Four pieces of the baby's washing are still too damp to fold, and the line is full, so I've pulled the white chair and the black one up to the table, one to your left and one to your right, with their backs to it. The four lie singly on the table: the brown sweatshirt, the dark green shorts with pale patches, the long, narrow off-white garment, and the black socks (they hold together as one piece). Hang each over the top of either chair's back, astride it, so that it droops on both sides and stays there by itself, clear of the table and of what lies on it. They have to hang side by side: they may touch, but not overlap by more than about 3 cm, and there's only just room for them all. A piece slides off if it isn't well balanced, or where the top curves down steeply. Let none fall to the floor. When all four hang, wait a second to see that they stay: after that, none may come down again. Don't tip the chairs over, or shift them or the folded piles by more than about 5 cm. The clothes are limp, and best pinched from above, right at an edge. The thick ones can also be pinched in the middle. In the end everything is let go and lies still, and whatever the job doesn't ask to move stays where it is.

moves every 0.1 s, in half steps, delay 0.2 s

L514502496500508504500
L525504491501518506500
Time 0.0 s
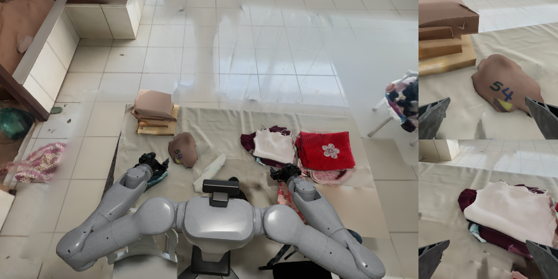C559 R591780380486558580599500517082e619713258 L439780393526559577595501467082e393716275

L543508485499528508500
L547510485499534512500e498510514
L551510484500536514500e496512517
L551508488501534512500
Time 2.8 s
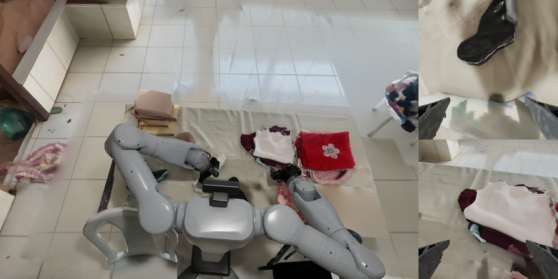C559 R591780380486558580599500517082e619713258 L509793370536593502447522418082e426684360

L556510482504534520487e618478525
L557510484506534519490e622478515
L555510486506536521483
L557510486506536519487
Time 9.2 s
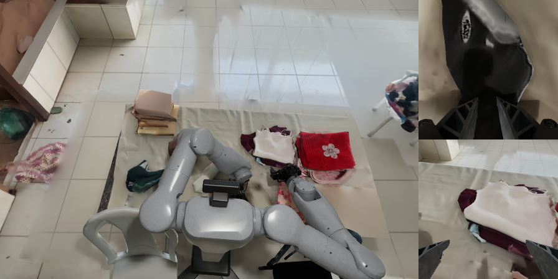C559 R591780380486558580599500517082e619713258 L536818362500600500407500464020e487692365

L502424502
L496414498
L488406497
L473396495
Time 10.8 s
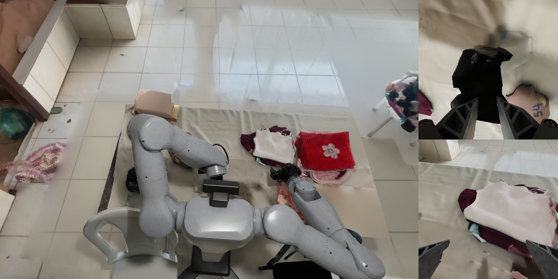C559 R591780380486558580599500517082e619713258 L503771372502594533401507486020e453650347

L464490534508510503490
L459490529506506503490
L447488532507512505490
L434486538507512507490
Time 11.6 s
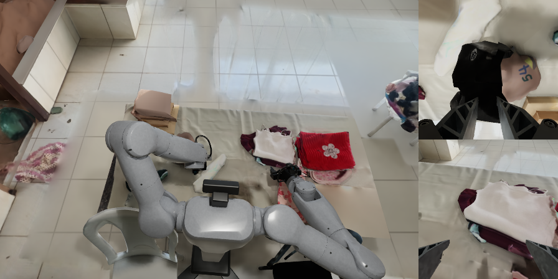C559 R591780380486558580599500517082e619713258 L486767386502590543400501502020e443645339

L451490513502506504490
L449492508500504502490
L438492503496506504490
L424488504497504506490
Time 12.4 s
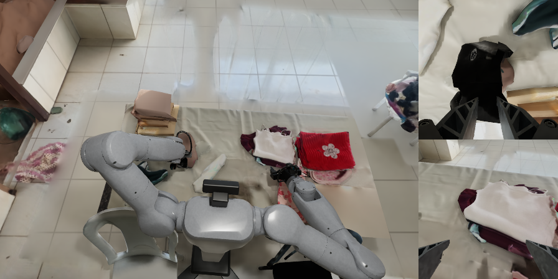C559 R591780380486558580599500517082e619713258 L461764389500592540401494514020e430643325

L453492491
L452490487498500502490
L443490476494504503490
L432490471492502503490
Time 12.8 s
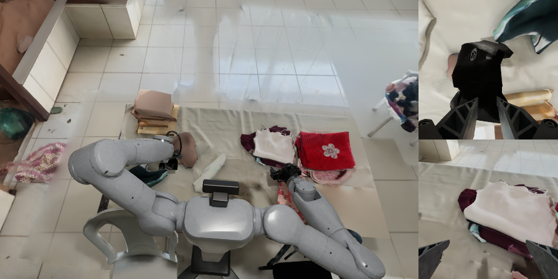C559 R591780380486558580599500517082e619713258 L451763387499593537401493516020e425643319

L456490483
L458490481496498502490
L448490468492500503490
L437490461490500503490
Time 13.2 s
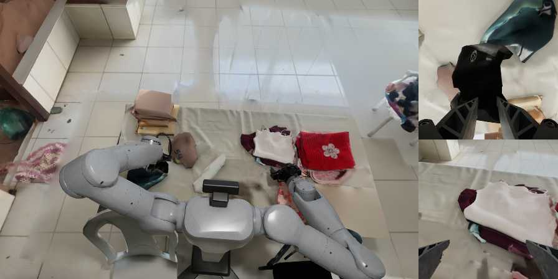C559 R591780380486558580599500517082e619713258 L440761381498594533402491518020e423642310

L457490477
L461490474494498503490
L453490459490498503490
L444488452490496501490
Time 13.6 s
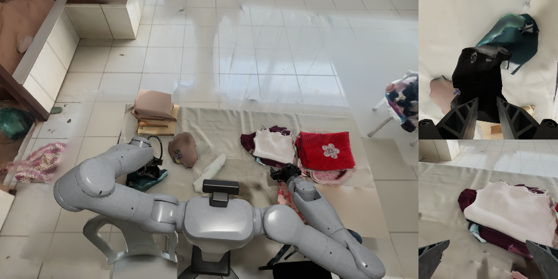C559 R591780380486558580599500517082e619713258 L431760374496596527402491519020e422642302

L462490470494498501490
L466490468494496501490
L464488452488496501490
L457486442486494502490
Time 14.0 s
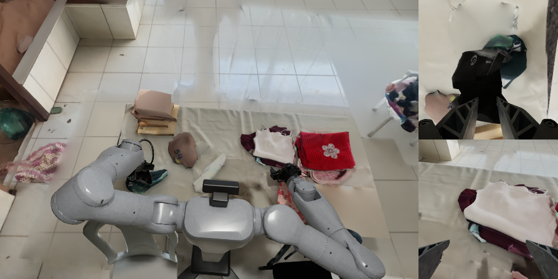C559 R591780380486558580599500517082e619713258 L422759366496598520402492519020e424641296

L470490463492496501490
L472490463492494499490
L468490447488494499490
L461488440486492500490
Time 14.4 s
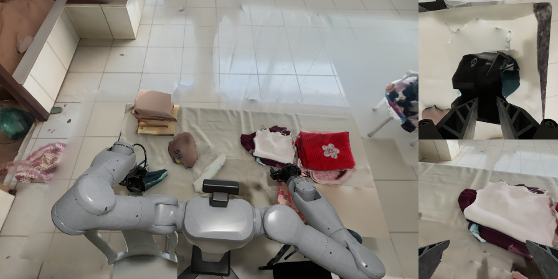C559 R591780380486558580599500517082e619713258 L416757356495599511402493517020e426641290

L473490461490494499490e532484500
L471490461490492499490e536482512
L464490444484490498490
L459488436481486496490
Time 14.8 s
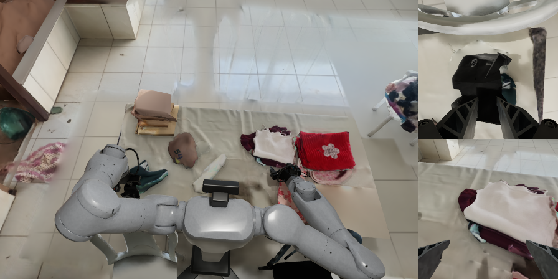C559 R591780380486558580599500517082e619713258 L410756346496600502401496514020e430639287

L471490461488490497490e525486521
L474490465488490497490e528484535
L469490455484488498490
L467490457486488498490
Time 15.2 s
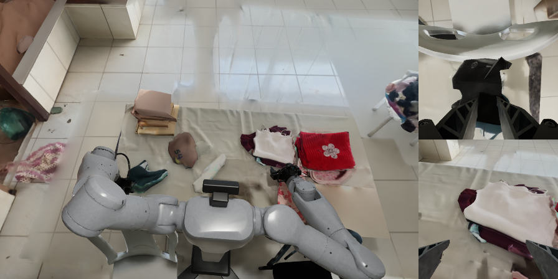C559 R591780380486558580599500517082e619713258 L404754336500600491400501507020e434637290

L476492466490492497490e512494535
L485496477492494497490e516492536
L484496480492494499490
L486496483494496499490
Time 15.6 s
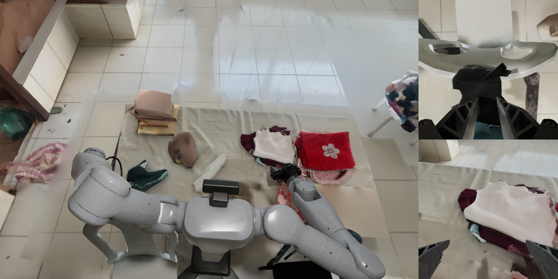C559 R591780380486558580599500517082e619713258 L400752328504598482400504501020e436636295

L488496485494496499490
L492498487496496498490e509496525
L493498491496496498490e511496527
L491496489
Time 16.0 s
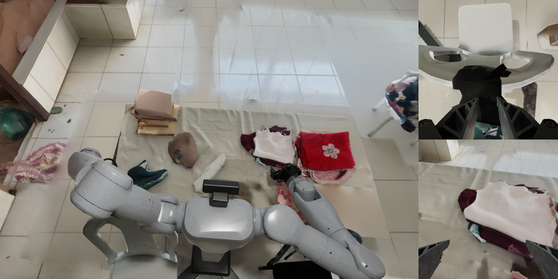C559 R591780380486558580599500517082e619713258 L398752325506597478400505497020e437635299

L491496491496498500490
L493498491
L495498492498498500490
Le504500514
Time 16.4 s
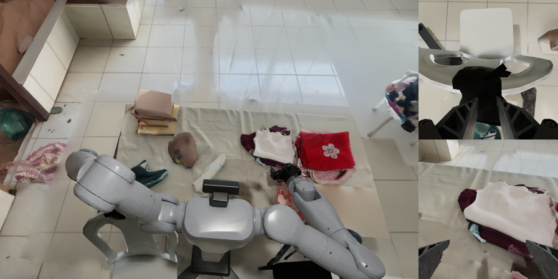C559 R591780380486558580599500517082e619713258 L396751323506597475400505495020e438635302

Le504500514
hold
hold
hold
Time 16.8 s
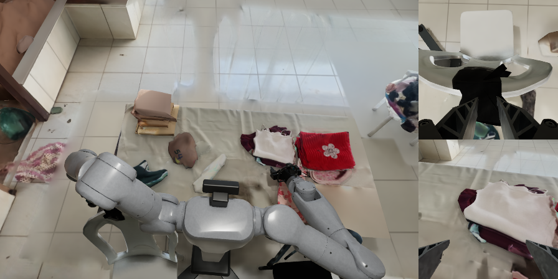C559 R591780380486558580599500517082e619713258 L396751322507596474400505495020e438635304

L494522505
L493544507
L494558515
L491558523
L490544535496502498490
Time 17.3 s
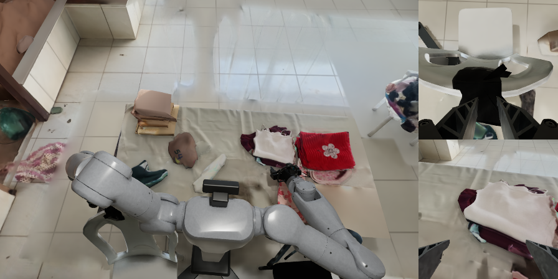C559 R591780380486558580599500517082e619713258 L394758323506597475400505494020e433637307

L491530543492502497490
L493532529480502498490e479532583
L499538508472502497490e487538600
L502528496480504498490
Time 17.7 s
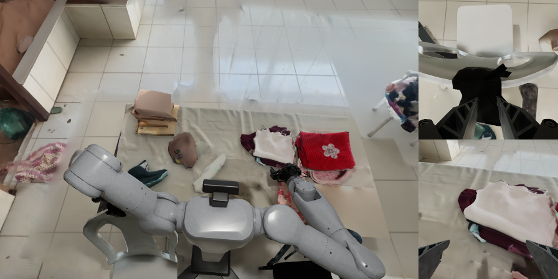C559 R591780380486558580599500517082e619713258 L392764330507595471400505494020e426642314

L499524494482502500490
L500524496480502500490
L502522498486502498490e511528563
L506518499492502499490e522520556
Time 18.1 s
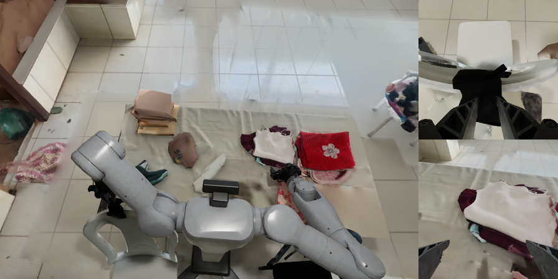C559 R591780380486558580599500517082e619713258 L392769329507590456400505494020e424647328

L504514496492502503490
L506514499
L506510499
L506508499e515508525
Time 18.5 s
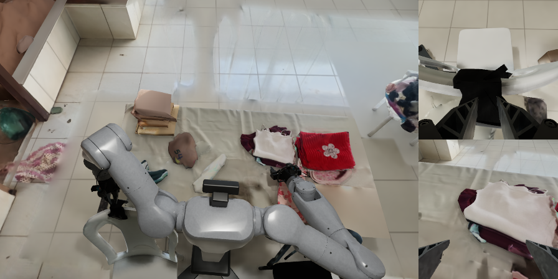C559 R591780380486558580599500517082e619713258 L393773329507587451400505495020e427651337

L510510499e519510528
L508508495
L508508495
L506506499
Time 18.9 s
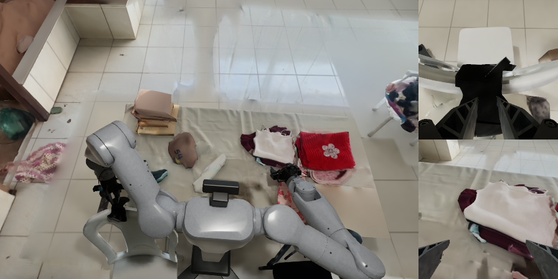C559 R591780380486558580599500517082e619713258 L394775330507587451400505495020e428652340

L504504500
hold
hold
hold
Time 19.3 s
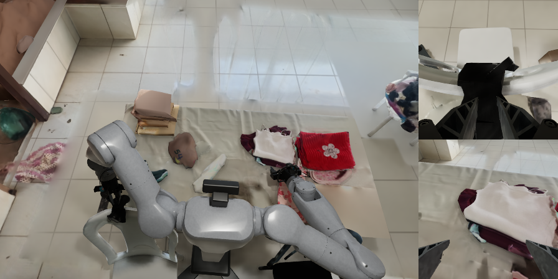C559 R591780380486558580599500517082e619713258 L395775329507587451400505495020e428653341

hold
hold
hold
hold
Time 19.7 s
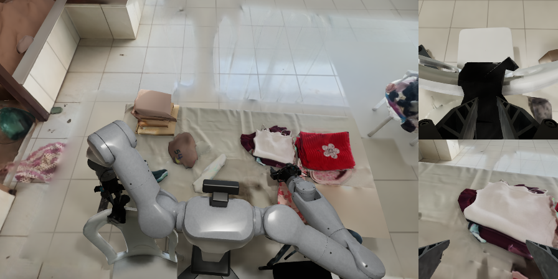C559 R591780380486558580599500517082e619713258 L395776329507587451400505495020e428653341

hold
hold
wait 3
L496502500
L492504501
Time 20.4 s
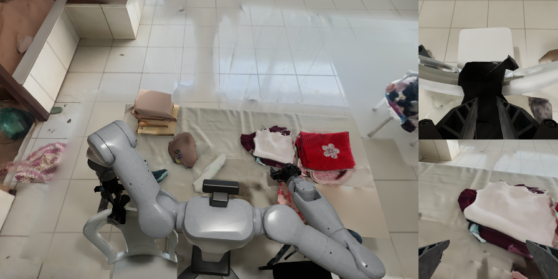C559 R591780380486558580599500517082e619713258 L395776329507587451400505495020e428653341

L490504503
L490504503
L494502503e505506511
Le507504511
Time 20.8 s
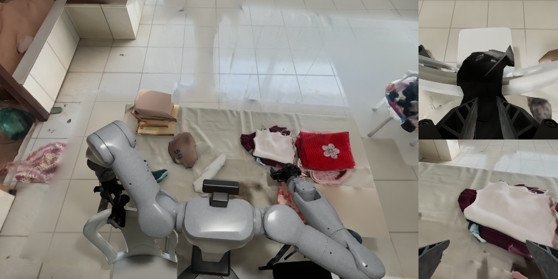C559 R591780380486558580599500517082e619713258 L394776329507587451400505495020e428654341

L496496500
L496496500
L496498500
hold
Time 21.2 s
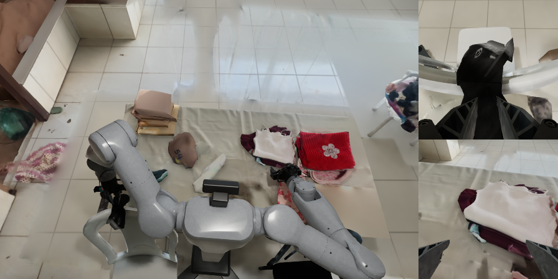C559 R591780380486558580599500517082e619713258 L394777330507587451400506495020e428654342

hold
hold
hold
hold
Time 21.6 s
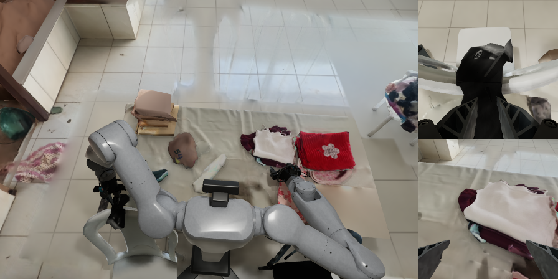C559 R591780380486558580599500517082e619713258 L394777330507587451400505495020e429654342

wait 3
L498488500
L498476498
L492472499
L488474497
L482486498
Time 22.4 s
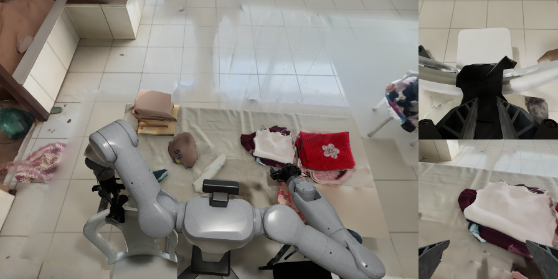C559 R591780380486558580599500517082e619713258 L393774329507587451400505495020e429653341

L480494498
L484500498e497510508
L490502497e499508510
L490502497
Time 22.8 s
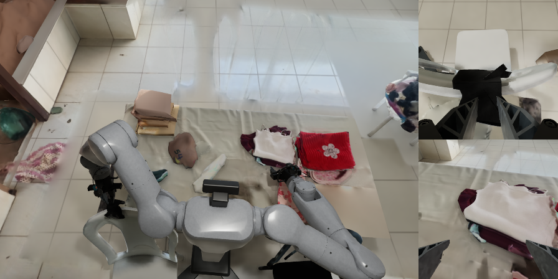C559 R591780380486558580599500517082e619713258 L390771329507587451400506495020e429652341

L490502499
L490502497
L490502497
L490502497
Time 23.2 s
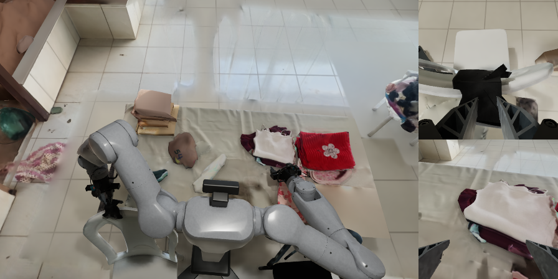C559 R591780380486558580599500517082e619713258 L388771329507587451400505495020e429653341

L494502497
hold
hold
hold
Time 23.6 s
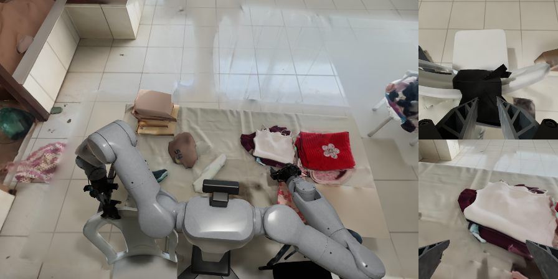C559 R591780380486558580599500517082e619713258 L386771329507587451400505495020e428654341

hold
L500506500499494490490
L500510500500490482490
L496514498500486478490
L496516498501484474490
L498516500502486478490
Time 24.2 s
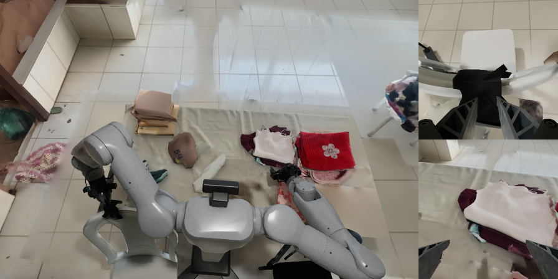C559 R591780380486558580599500517082e619713258 L387772329517585451402514490020e424657341

L500516500500490486490
L508512503499496494490
L517510506
L521506506
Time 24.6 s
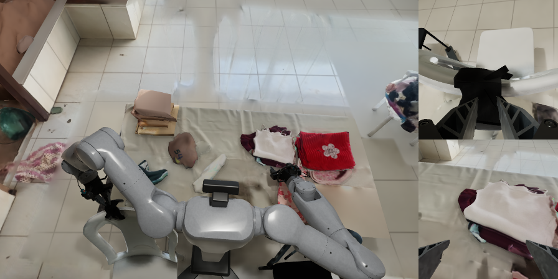C559 R591780380486558580599500517082e619713258 L387775328532582453405527482020e416663341

L523504504
L523502506
L523500506
L521500506
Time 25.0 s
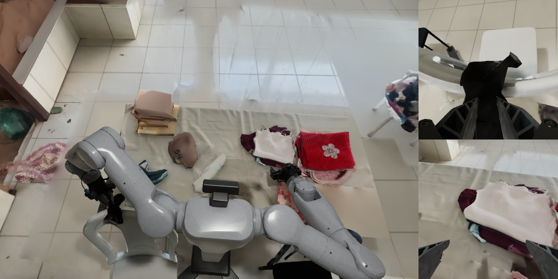C559 R591780380486558580599500517082e619713258 L390776329533582453406527482020e417663341

L517500504
L515500504
L514500502
L515500504
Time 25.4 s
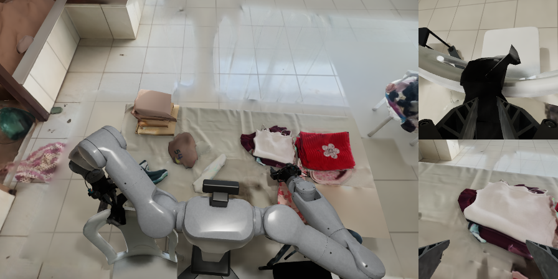C559 R591780380486558580599500517082e619713258 L393776329533582453406527482020e418661341

L515500504
L513500505
L508500503
L504500502
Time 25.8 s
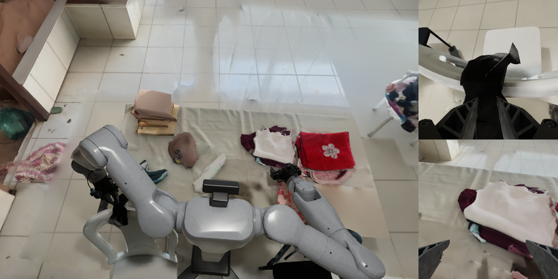C559 R591780380486558580599500517082e619713258 L396776330533582453406527482020e419660341

hold
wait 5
L498494500501504508490
L498490498500510516490
L500482496499514524490
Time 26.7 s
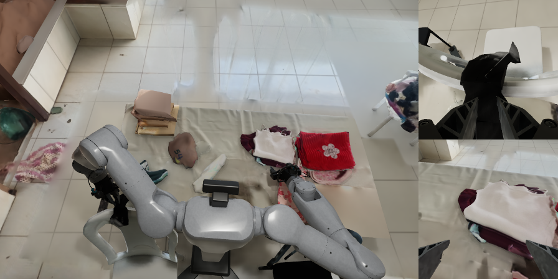C559 R591780380486558580599500517082e619713258 L396776330531583453405525483020e422659341

L500478496499516528490
L502484500500514520490
L502494500500510514490
L500506500499504506490
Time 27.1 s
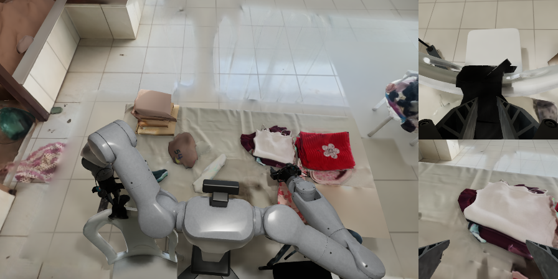C559 R591780380486558580599500517082e619713258 L395773329513586451401510492020e429654342

L502510500
L500512500
L498508502
L498504500
